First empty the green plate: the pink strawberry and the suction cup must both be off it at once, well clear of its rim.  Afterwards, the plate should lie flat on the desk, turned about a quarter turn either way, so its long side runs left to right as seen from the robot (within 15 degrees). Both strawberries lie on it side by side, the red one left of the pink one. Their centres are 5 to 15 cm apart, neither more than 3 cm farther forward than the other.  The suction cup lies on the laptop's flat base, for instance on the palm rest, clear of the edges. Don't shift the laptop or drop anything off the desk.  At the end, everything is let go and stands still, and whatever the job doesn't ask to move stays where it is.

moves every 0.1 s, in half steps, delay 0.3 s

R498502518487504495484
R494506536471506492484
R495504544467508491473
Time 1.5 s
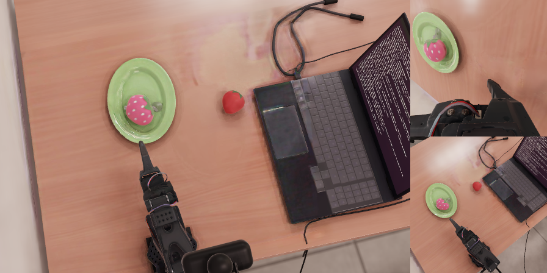C569 R470840361479580557523560424116

R496502546467510491482
R496502546469510491473
R494502546469510491481
R498500540471510494472
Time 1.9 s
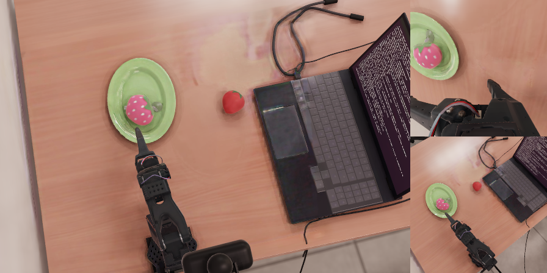C569 R469842368486591540524542412091

R498500536477508493481
R498500528480506496489
R501500515488504497500
R501500513492504498483
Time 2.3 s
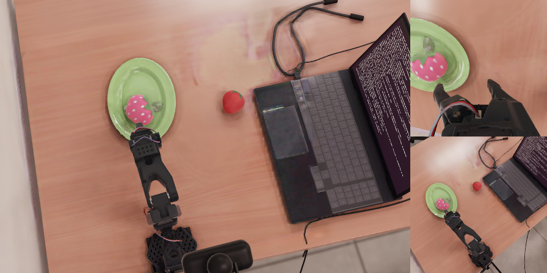C569 R467842377493598520520521404059

R503502513488506497483
R503500515488506497489
R501498515490504498500
R501500515490504498500
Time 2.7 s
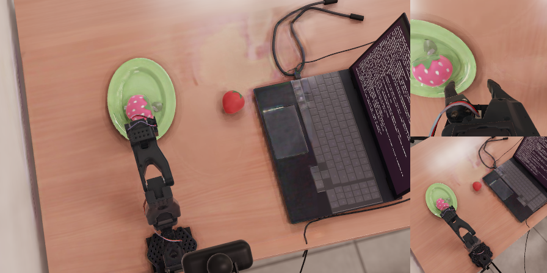C569 R466842380496599511518511402043

R501500513490504498500
R502500509492502498500
R503500505
R506500501
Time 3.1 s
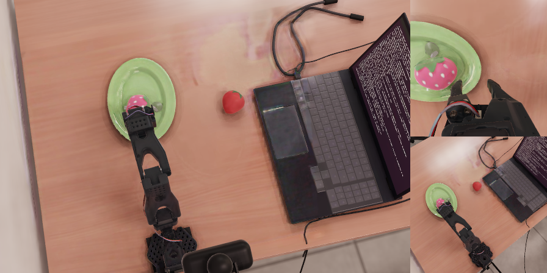C569 R466842383498600504516504401037

R506500499
R504500499
R504500499
R504500499
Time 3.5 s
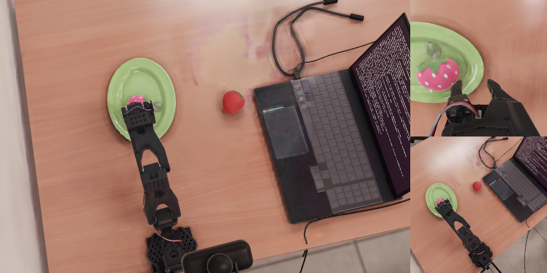C569 R466842384499600502515502401037

R505502497
R504500499
R504500499
hold
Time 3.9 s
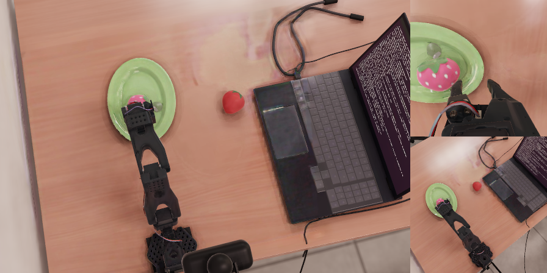C569 R466842385499600502515502401037

R504500499
hold
R504500499
R504500499
R505502497
R504502499
hold
hold
R504500499
R504500499
R502502498
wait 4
R500518498
R500534498
R500540498
R500536498
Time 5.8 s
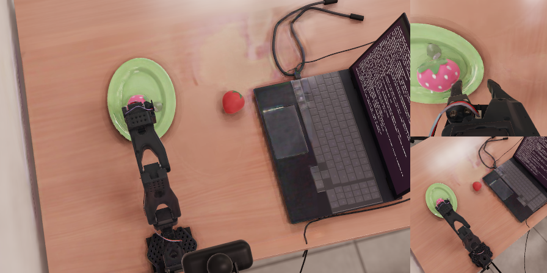C569 R466843385499600502514502401037

R500528498
R500522498
R500512500500500500495
R500504500500500500495
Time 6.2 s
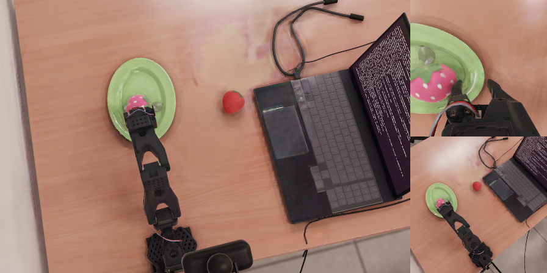C569 R466850384499600501514501401037

R500500500500500500492
R500500500500500500492
R500502500500500500492
R500502500500500500492
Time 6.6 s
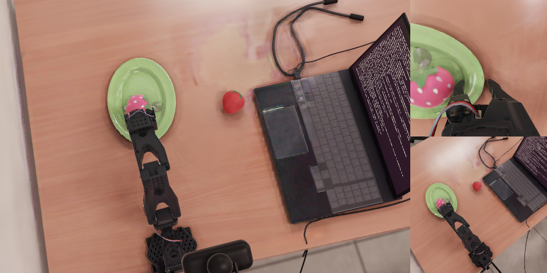C569 R466852384499600501514501401032

R502502498500500500492
R502502498500500500495
R500502498500500500495
R503502474500500500506
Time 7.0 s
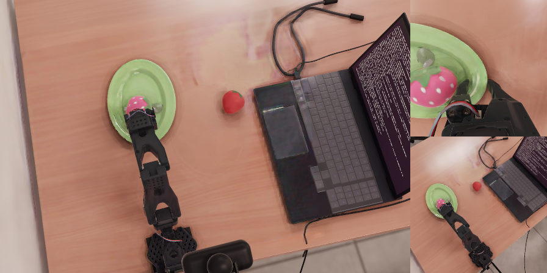C569 R466852385499600502514502401026

R506502452
R509504439
R508506442494500499506
R504506452
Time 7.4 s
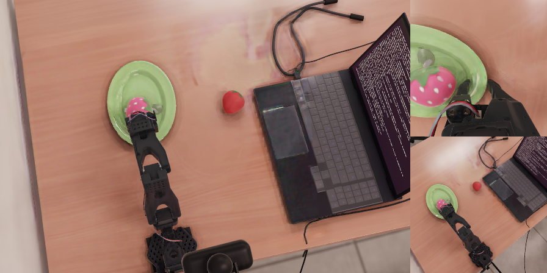C569 R467851382499600504514504401024

R504506460
R504506464
R503508468494500499506
R502508472
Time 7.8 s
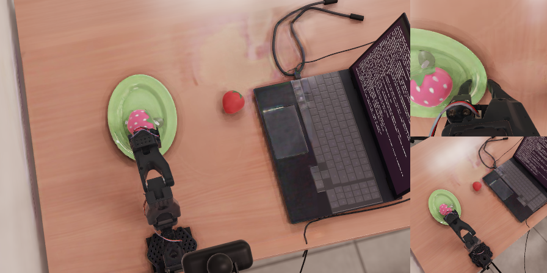C569 R468851374498600505513505401022

R501508476494498499500
R503508474494498499500
R504508472492500498500
R504508472492500498500
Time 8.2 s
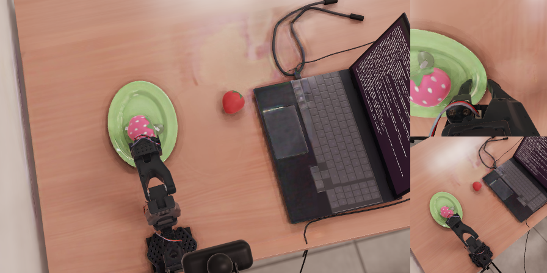C569 R469851370498600506513506401022

R503508476492498498500
R502508482492498498516
R501508486492500498516
R501506488494500499511
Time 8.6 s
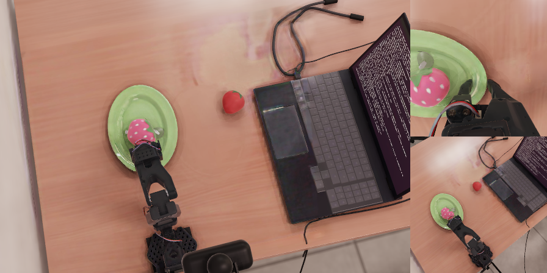C569 R469851368497600506513507401022

R499500496
hold
hold
hold
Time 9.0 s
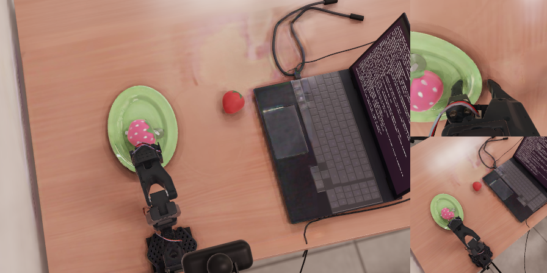C569 R469852365499600502513502401036

hold
hold
hold
hold
R501476496
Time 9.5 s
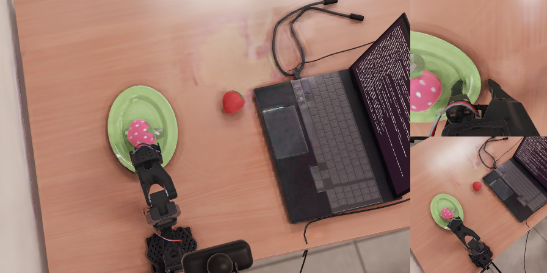C569 R469852365499600502513502401036

R502452492
R493442505502488500511
R486438517504476501511
R482458527504468501521
R479482530502466500516
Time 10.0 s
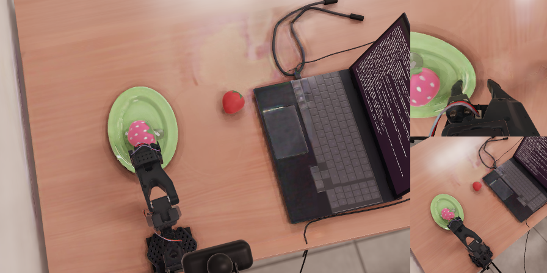C569 R470847363500600498514498401038

R480494528498466500523
R479498530500466500515
R482500529500468500522
R484500525500474500515
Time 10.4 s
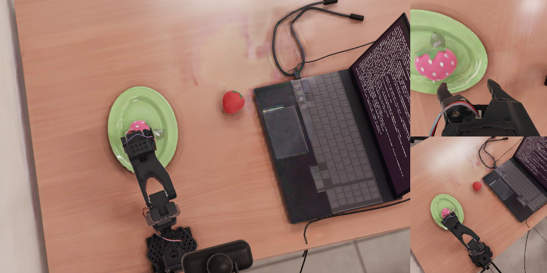C569 R466839367500600499535499406062

R487498522500478500509
R493498513500488500500
R494500511502490500514
R491500512500486500514
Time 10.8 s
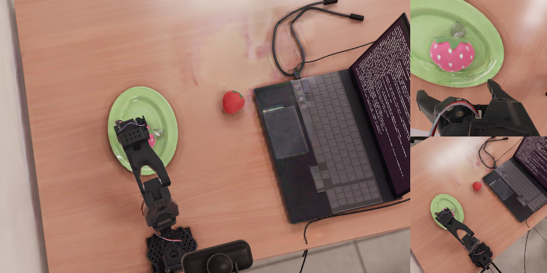C569 R463839373501600497554497416085

R491500512500484500510
R491500514502484500500
R491500514502486500500
R494500509502492500500
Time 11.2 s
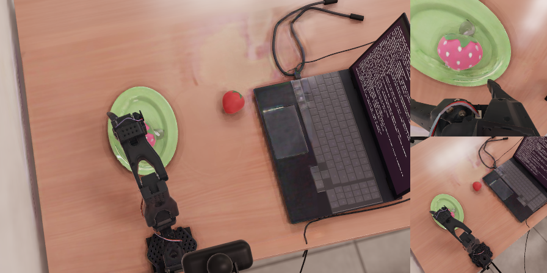C569 R461840375501600497561497421098

R499498504
hold
hold
R520506512498498500500
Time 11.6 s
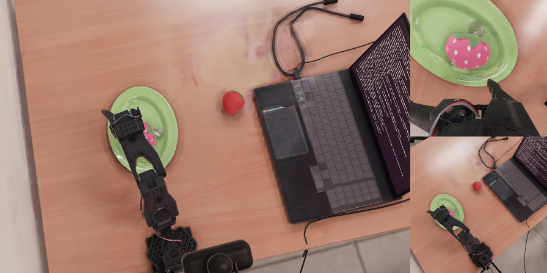C569 R460840376501600497566497425100

R541514521496498499500
R547528520490502498500
R541538519488500499500
R528540514486500499500
R512540509488502497500
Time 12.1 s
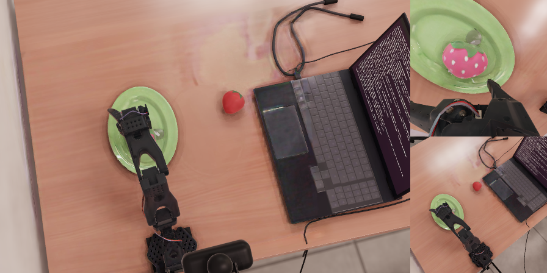C569 R465842378502600493568493427100

R503532505490500498500
R503522505494500499500
R503510505498500500460
R503502503502500500460
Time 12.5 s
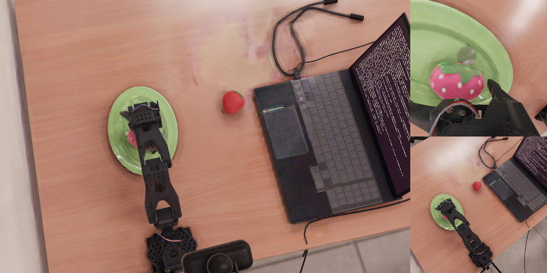C569 R469850380504598481567483428100

R503500505502500500460
R503500503502500500460
R502500502502500500460
R502500502502502500460
